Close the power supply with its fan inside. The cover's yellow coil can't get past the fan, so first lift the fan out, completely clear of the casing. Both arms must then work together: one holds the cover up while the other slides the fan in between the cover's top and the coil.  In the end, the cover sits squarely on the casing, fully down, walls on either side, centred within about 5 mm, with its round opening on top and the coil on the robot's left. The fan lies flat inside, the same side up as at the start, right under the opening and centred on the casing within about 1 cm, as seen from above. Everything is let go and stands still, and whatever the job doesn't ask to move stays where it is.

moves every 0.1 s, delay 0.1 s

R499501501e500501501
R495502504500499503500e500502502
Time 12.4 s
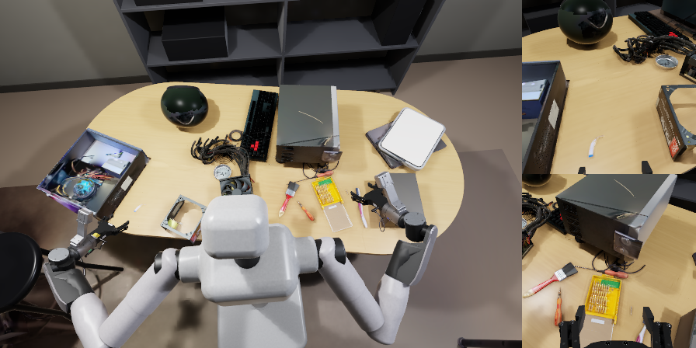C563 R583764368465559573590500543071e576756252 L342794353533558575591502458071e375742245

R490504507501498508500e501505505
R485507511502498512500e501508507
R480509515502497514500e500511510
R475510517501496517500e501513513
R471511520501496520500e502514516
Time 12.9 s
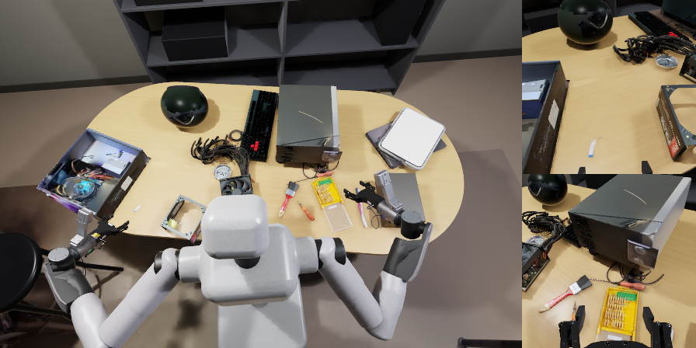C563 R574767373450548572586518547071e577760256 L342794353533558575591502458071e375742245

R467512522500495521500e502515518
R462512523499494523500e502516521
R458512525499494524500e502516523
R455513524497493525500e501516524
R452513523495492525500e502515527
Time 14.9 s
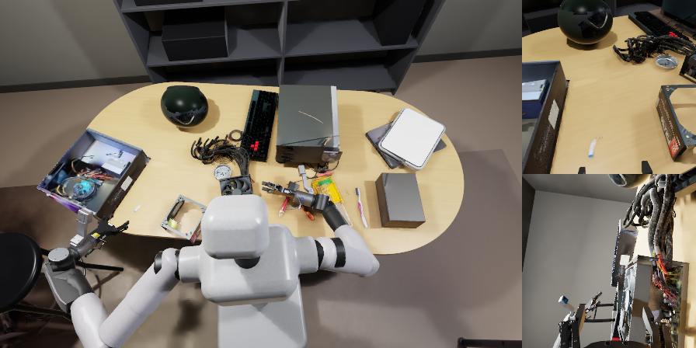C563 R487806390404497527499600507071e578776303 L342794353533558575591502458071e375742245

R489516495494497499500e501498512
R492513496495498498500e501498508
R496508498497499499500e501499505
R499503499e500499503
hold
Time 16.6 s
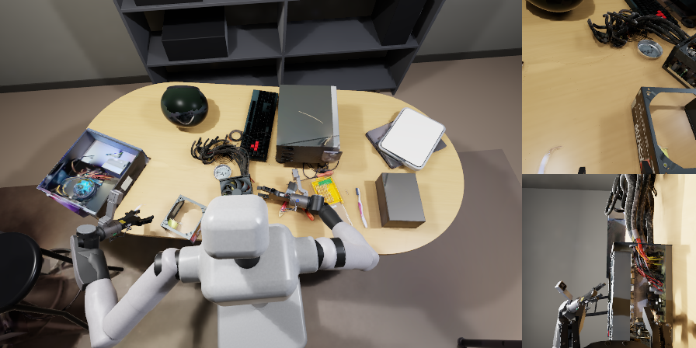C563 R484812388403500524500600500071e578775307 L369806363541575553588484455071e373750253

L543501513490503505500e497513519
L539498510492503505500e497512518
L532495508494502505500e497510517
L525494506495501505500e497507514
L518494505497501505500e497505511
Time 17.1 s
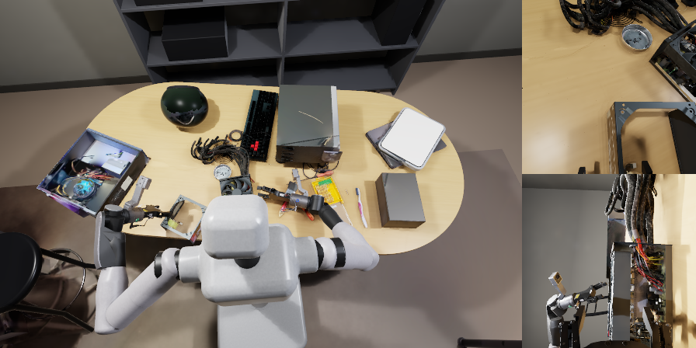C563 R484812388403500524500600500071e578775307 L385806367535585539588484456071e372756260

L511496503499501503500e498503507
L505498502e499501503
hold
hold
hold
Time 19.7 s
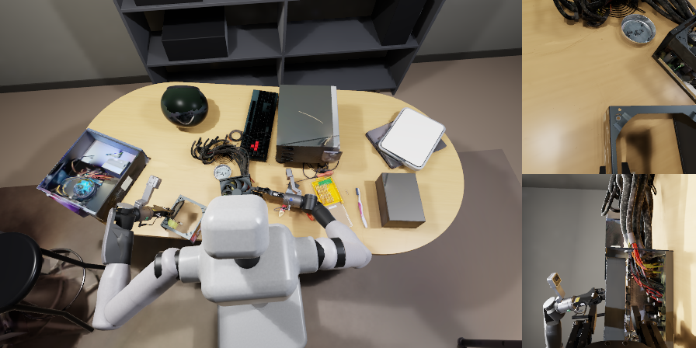C563 R477814391403500524500600500042e573779310 L388812368532587538589486456020e371755262

R496501501
R496501500
R497501500500499499460 L499500500500500500481
R499501500500499499460 L500500500500500500481e497495500
R499501500500500500472 L500500500500500500491e497495500
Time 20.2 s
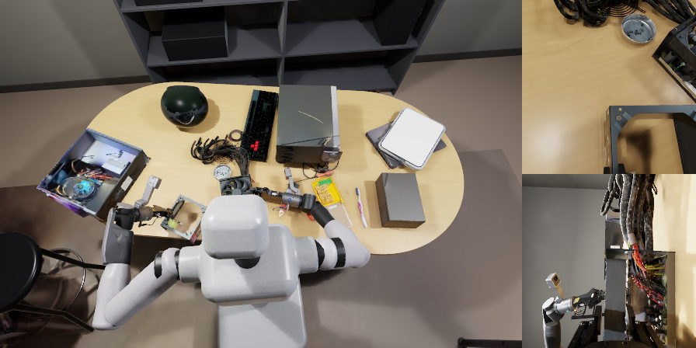C563 R476814391403500523500600500025e572779310 L388812368532586538589486456009e371755262

R500501500500500500476 L500500499500501500492
R500501499500500500476 L500500499500500500492
R500501499500500500476 L500500500500500500492
hold
hold
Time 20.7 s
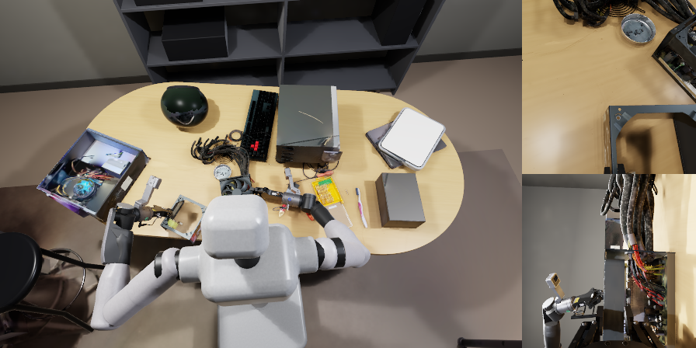C563 R476814391403500524500600500025e572779311 L388812368532587538589486456009e370754262

hold
hold
R500495500 L500494500
R500490500 L500488500
R500486500 L501483502
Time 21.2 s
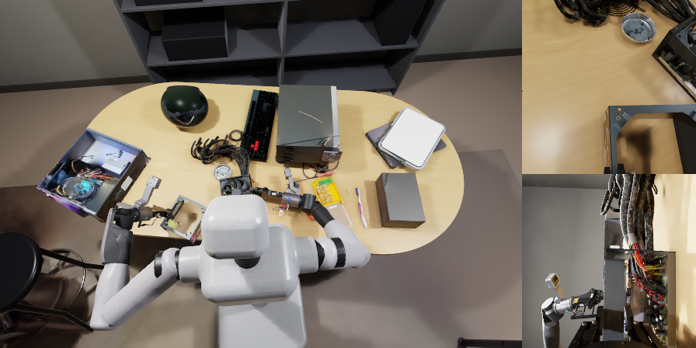C563 R475814390403501524501600500025e573779310 L388811368532587538589486456009e369753262

R500488501 L501487502
R500487501 L503489505501503500492
R501485501 L505488508500504500492e488488510
R501483501 L505486511501505500492e486486513
R501484500 L503487510501505501492
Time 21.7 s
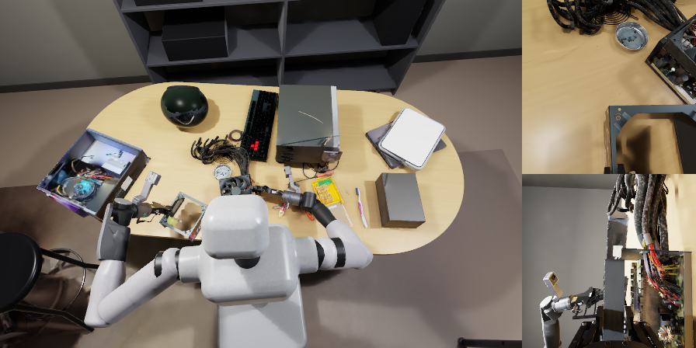C563 R475809391403501524501600500025e574778309 L389806370534587537587486453009e366750264

R500485500 L504489509501504500492
R502486500 L505488510501504500492
R504485499500499502490 L505488511500505500492
R505485498 L506488512500505500492
R505485498 L505488512501505500492
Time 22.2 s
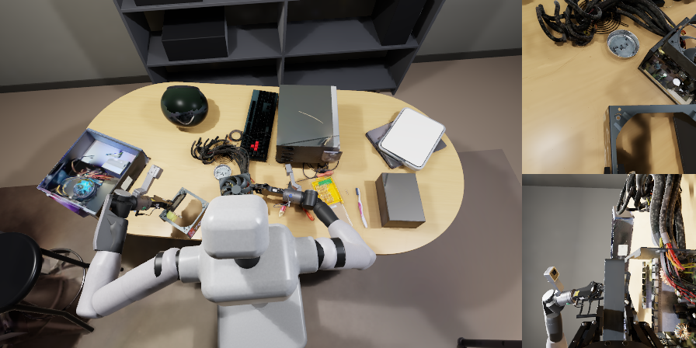C563 R477802390403500523500600500025e577776308 L391801375537587533583486446009e361744271

R505485498500499502490 L505488512501505500492e489480515
R505485498 L505488512501505500492e488477516
R504489500 L502492507500504501492
R506490498500499502490 L503492508500504500492
R508490496499499503490 L505490510501505500492
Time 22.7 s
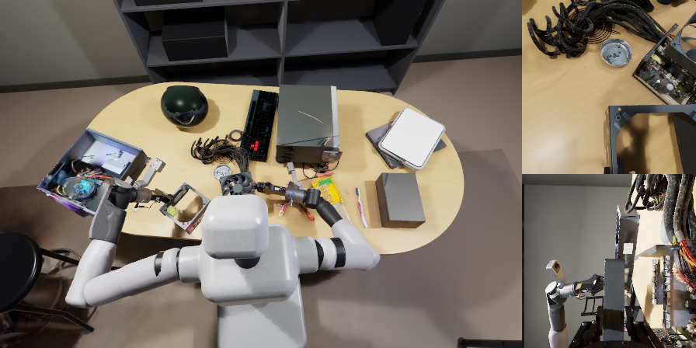C563 R479798389402498522498600499025e580774307 L394797379540587530578485440009e357736278

R509489497499499503490 L505487512501505500492
R509489496 L505487512501505500492
R510488496500499503490 L504487513501505501492
R508489496500499503490 L503489511501504501492e494468516
R506493498 L501492508501503501492
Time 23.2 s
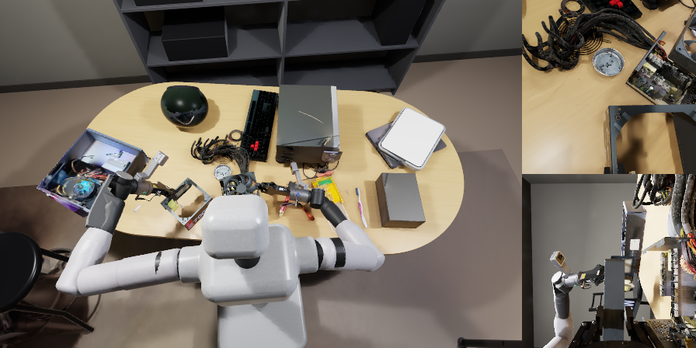C563 R483794387402495520495600498025e582772306 L396792384542586528573486433009e354727285

R504493499e507493503 L500495505500503501492
R504493499500499502490e507493504 L501496504
R503494499 L500495505e500481507
R503495500 L500496504501502500492
R502495500 L501496503
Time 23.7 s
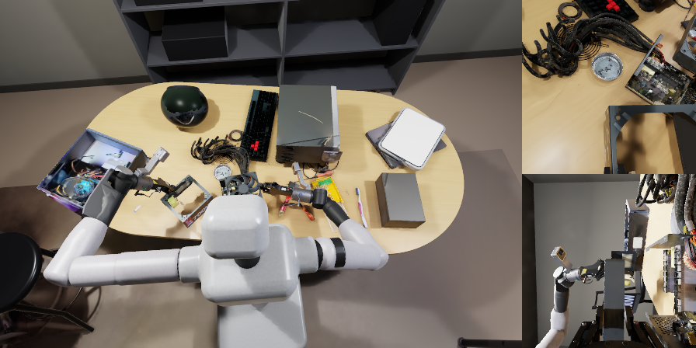C563 R485793386402494519494600497025e585770306 L397790385543586526571486431009e353715290

R502494499 L501495504
R502494499500499502490 L502495504500501500492e501486506
R503494499 L501495504
R503495501e505494504 L500496504501502501492
R503495500e506493504 L501496504
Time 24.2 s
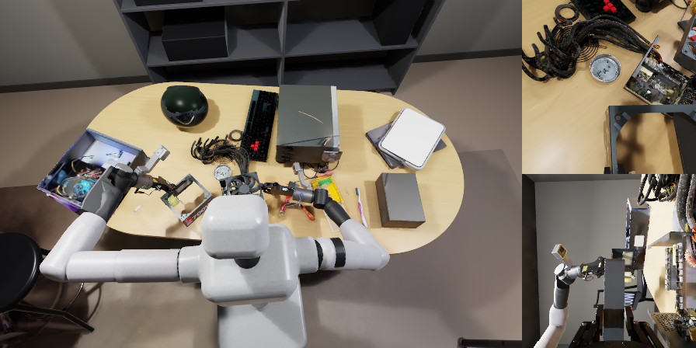C563 R486792386402493519492600497025e585769306 L397789387543587525570486429009e353710293

R502495500 L502495504
R501494500500500502490 L502495504
R501493500 L501495504501502500492
R502494499 L501496504
R502495499 L502496503
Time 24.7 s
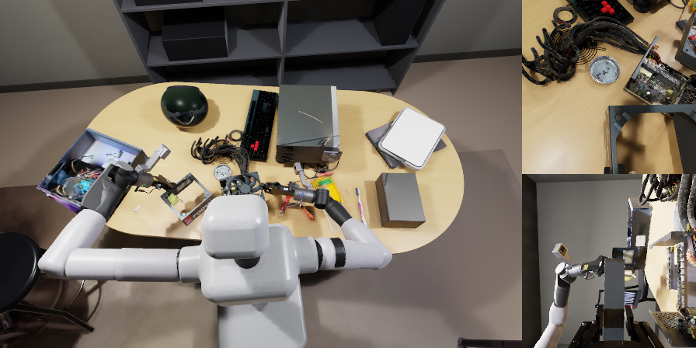C563 R487791385402493519492600496025e587768306 L398788388543587524568486428009e354708294

R501495500 L501497503
R501496501 L501497502
R501496501 L501497502
R501496501 L501497502
R500496501 L501497502
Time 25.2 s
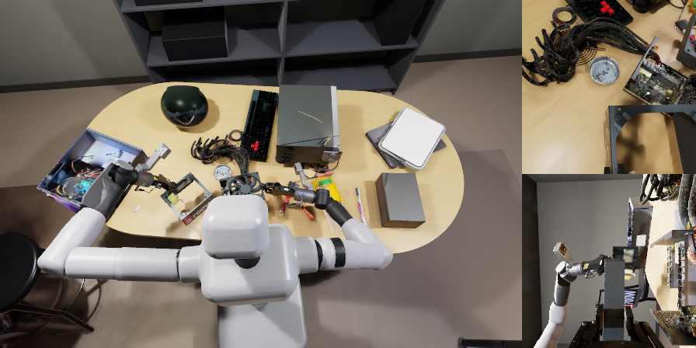C563 R487791385402492519492600496025e587767306 L398788388543587524568486428009e354707295

R500497501 L501497502
L501498501
hold
hold
hold
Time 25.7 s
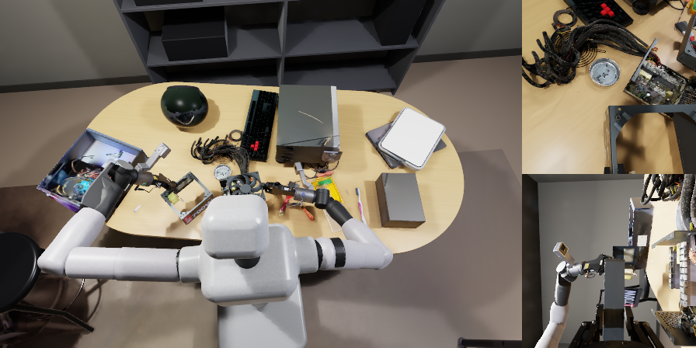C563 R487790385402492519491600497025e587767306 L398787388543587525568487428009e354707294

hold
L499500500e500500500
L497500499e500501498
L495499498500500499492e499503495
L494499497e499505493
L493499497501499498492e499507491
L493499497e498510490
L495498497501499497492e498513490
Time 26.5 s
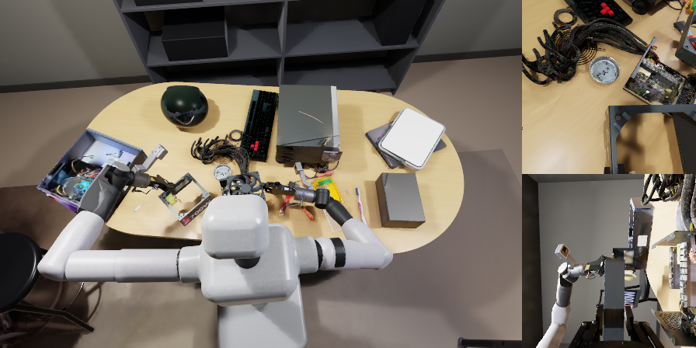C563 R487790385402492519491600497025e587767306 L395787386545586525568486428009e354710292

L499498497501500496492e499515491
L503499497500501496492e499517494
L507499499501502495492e499519497
L511501499501504495492e500520499
L516500501501506495492e500522504
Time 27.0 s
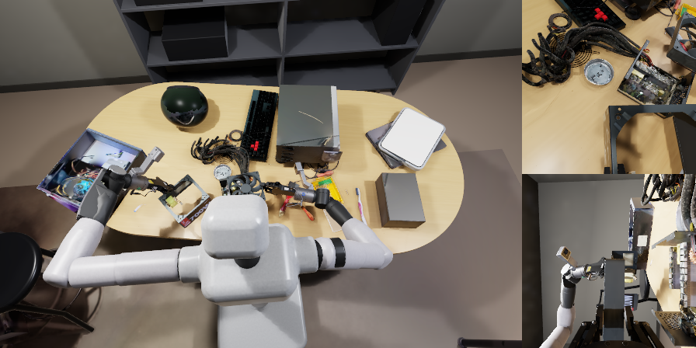C563 R487790385402492519491600497025e587767306 L397788384551582524564482426009e353718290

L521498503501507496492e501522508
L525498503500508496492e501520512
L528496504501510497492e502517516
L528495505501511498492e503513519
L528494504501511499492e503510521
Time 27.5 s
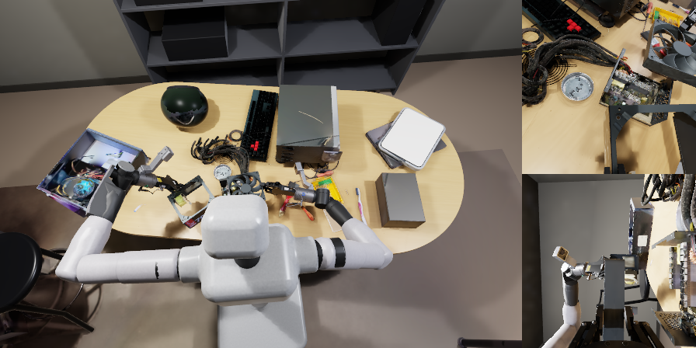C563 R487790385402492519491600497025e587767306 L409788385559579516550479416009e354727295

L527493504501512501492e504507523
L525493504501512502492e504503524
L523493504501512503492e504499524
L518493504501511504492e504497523
L515492503501510505492e504495520
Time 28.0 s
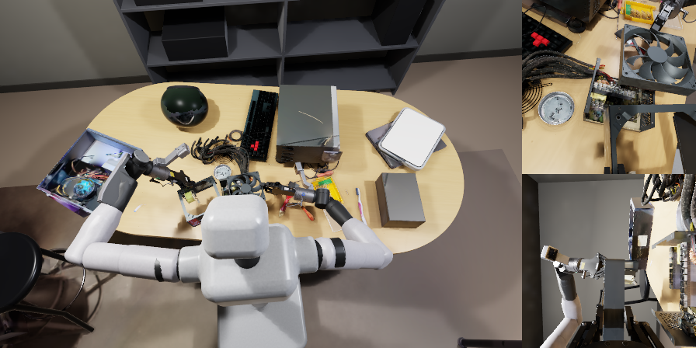C563 R487790385402492519491600497025e587767306 L421785387557582504533482407009e355728306

L511493503501508505492e504493518
L509494502501507505492e503493515
L505496502501506504492e503493512
L504497501501504503492e502494509
L501498501500502502492e501497505
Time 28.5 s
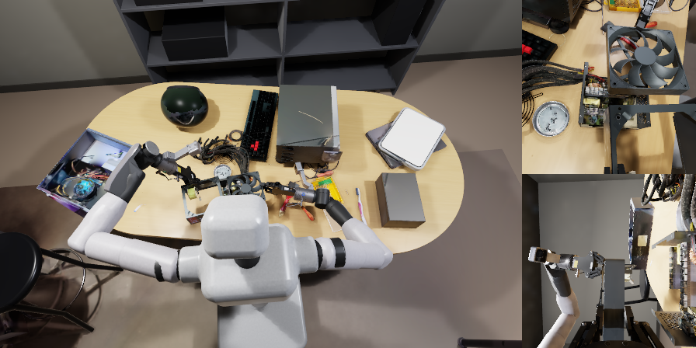C563 R487790385402492519491600497025e587767306 L424783388551586500523486404009e357726313

Le501499503
hold
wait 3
R497500499
R495501499500499501490
R492502498
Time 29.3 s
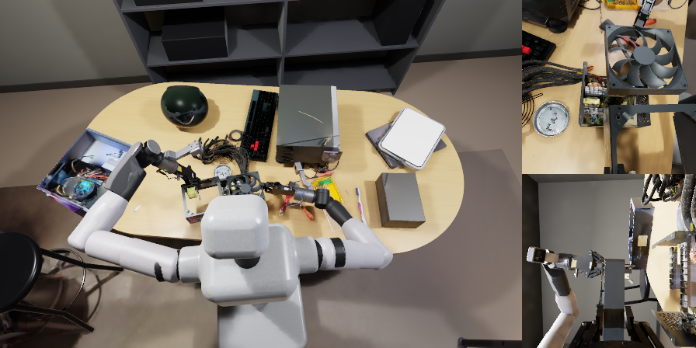C563 R486790385402491518490599497025e587768306 L425782388550587499523486404009e357725314

R490503497
R488503497500500501490
R486503496
R486503496500499502490
R486503496
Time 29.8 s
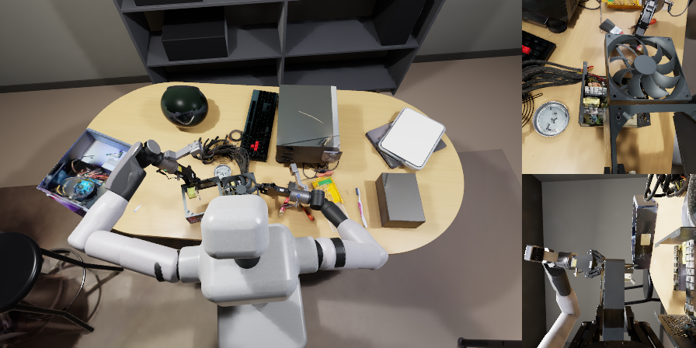C563 R481791384402489518488599497025e584771307 L425782388550587499523486404009e357725314

R486502497
R485502496
R485500495
R485500495
R485501496
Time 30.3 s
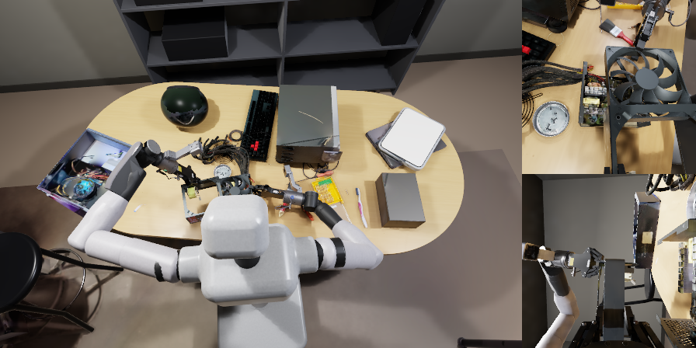C563 R475791383402488517488599497025e581773307 L425782388550587499523486404009e357725314

R485501495
R485500495
R485501495
R490501496
R491500497
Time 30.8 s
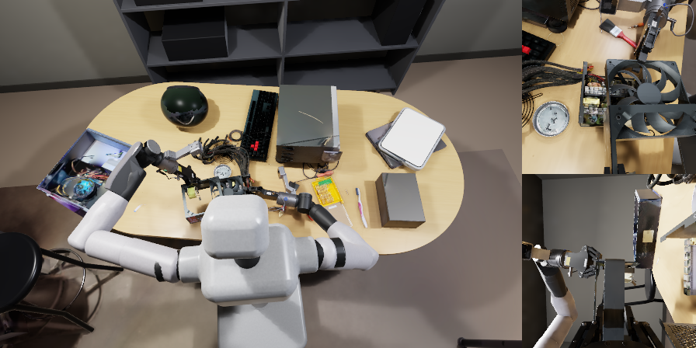C563 R468791381402488517487599496025e578776307 L425782388550587499523486404009e357725314

R490500497
R490500497
R491499497
R491500497
R490499497
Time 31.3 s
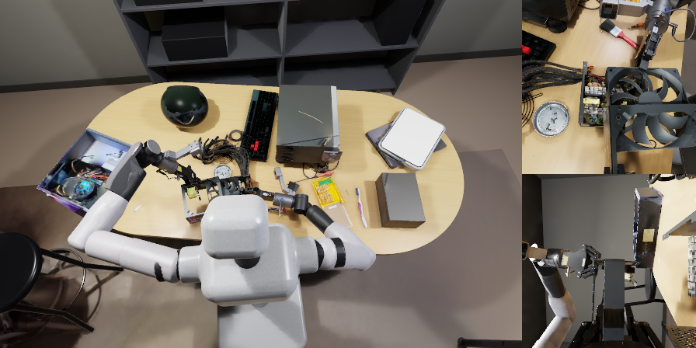C563 R464791380402488517487599497025e576777307 L425782388550587499523486404009e357725314

R493500497
R494499497
R493500498
R492500497
R493500497
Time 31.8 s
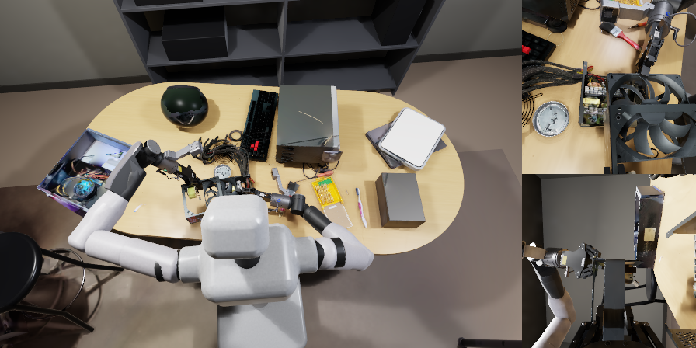C563 R461791379402488517487599496025e575778307 L425782388550587499523486404009e357725314

R494500498
R496500498
R497500498
R496500498
R495500498
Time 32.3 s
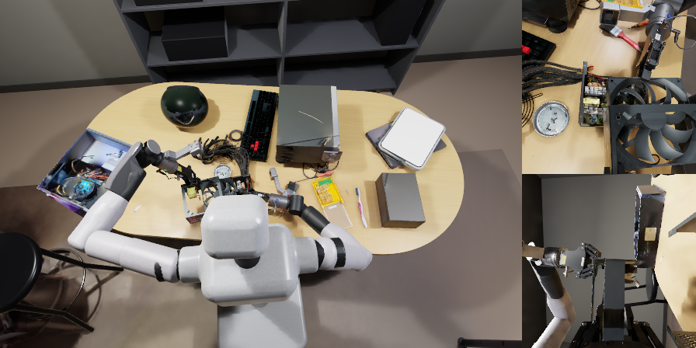C563 R459791379402488517487599497025e574779307 L425782388550587499523486404009e357725314

R495500498
R496500498
R496500498
R496500498
R497500498
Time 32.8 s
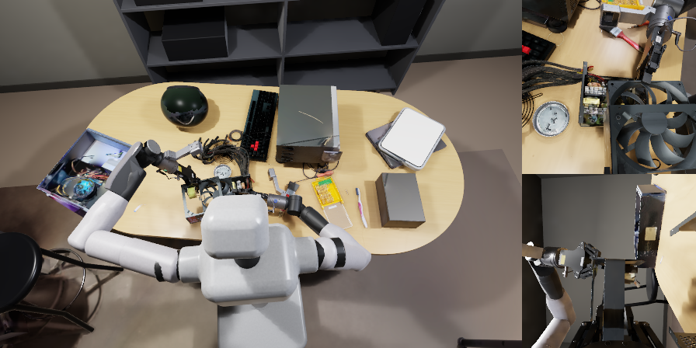C563 R458790379402488517487599496025e573779307 L425782388550587499523486404009e357725314

R497500498
R496500498
R495500498
R495500498
R496500498
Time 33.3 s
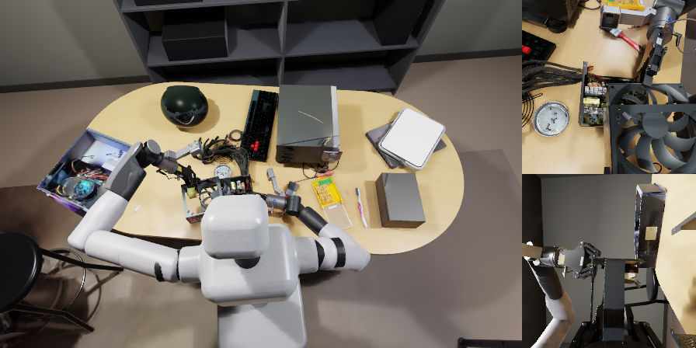C563 R456790378402488517487599496025e572779307 L425782388550587499523486404009e357725314

R497500498
R498500499
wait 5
R498500499
R495500498
R493499498
R492499497
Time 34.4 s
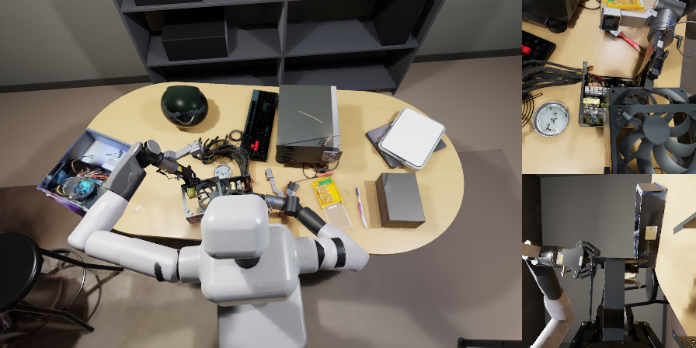C563 R454790378402489518488599497025e571780307 L425783388550586499523486404009e357725314

R491499497499500501490
R491499496
R491499496
R494501496
R495501496
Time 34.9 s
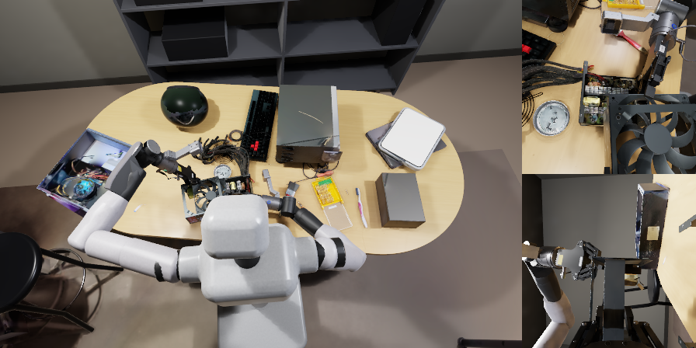C563 R450789377402488518487599496025e569781307 L424783388550587499523486404009e357725314

R495500498
R494500498
R495500497
R495500498
R497500498
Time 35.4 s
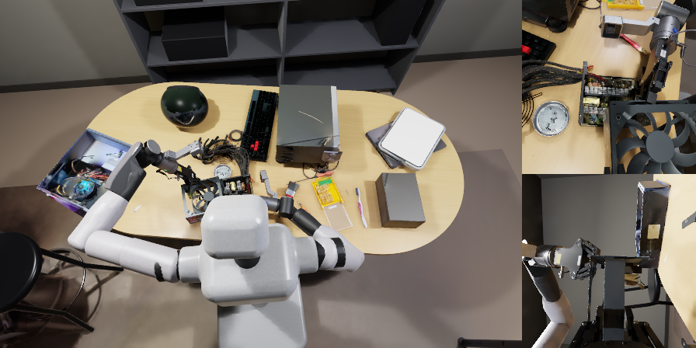C563 R448789376402488518487599496025e568782307 L425783388550587499523486404009e357725314

R497500498
R497500499
R496500498
R496500499
R496500499
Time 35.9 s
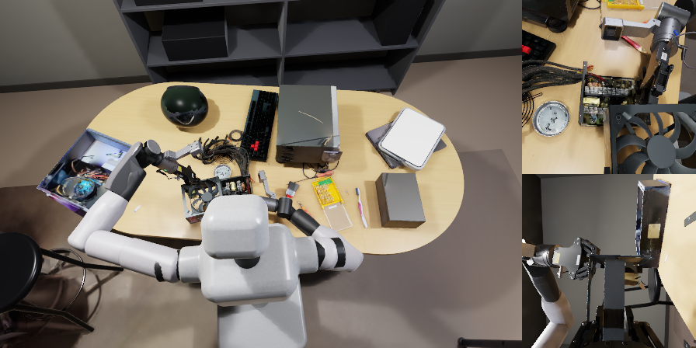C563 R447789376402488518487599496025e567782307 L425783388550587499523486404009e357725314

R497500499
R498501499
R497500499
R496500499
R496500499
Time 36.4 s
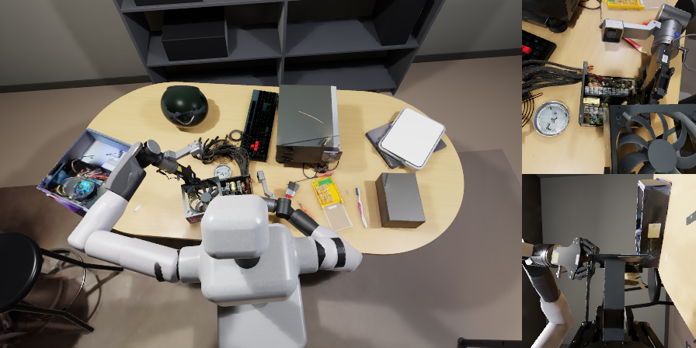C563 R446789375402488518487599496025e566783307 L425783388550587499523486404009e357725314

R496500499
R497500499
hold
hold
hold
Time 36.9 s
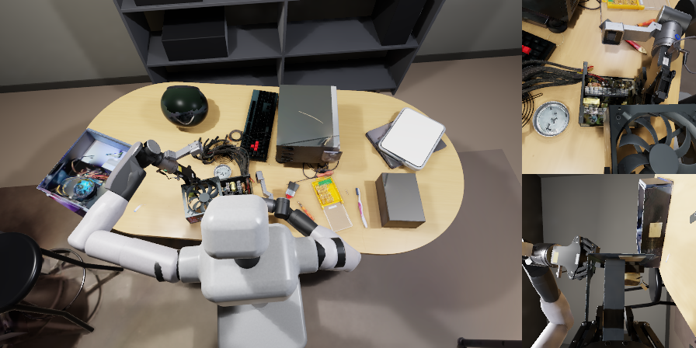C563 R445789375402488518487599496025e565783307 L425782388550586499523486404009e357725314

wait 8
R500500500500500500514
R500501500500500500508
R500502500500500500518
R500502500500500500511
R500501500500500500507
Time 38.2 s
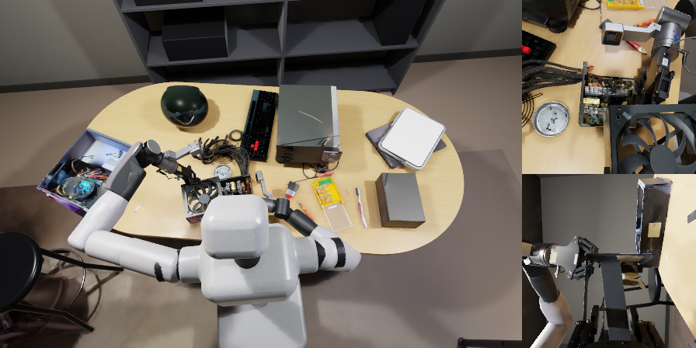C563 R444789375402488518487599496042e565783307 L425783388550587499523486404009e357725314

Le499494500
R503501500 Le499492500
R506501501
R509502502
R511501503
